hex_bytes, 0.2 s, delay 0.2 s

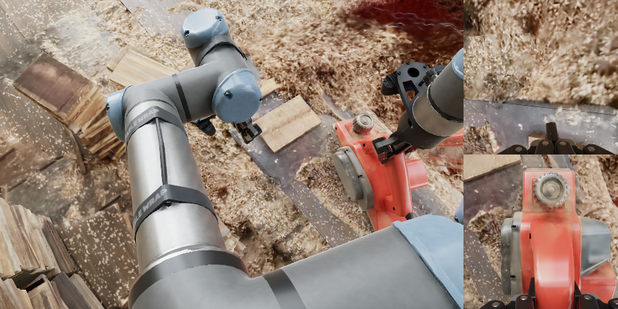R 311 649 255, 0 100 -1, 96 0 27, 33. L 35 745 334, 27 94 -20, -55 32 77, 0. Camera 811, 0 93 37, 100 0 0

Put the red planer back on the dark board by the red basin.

7F8802832800800800FF77B77C783E74B849832FFF
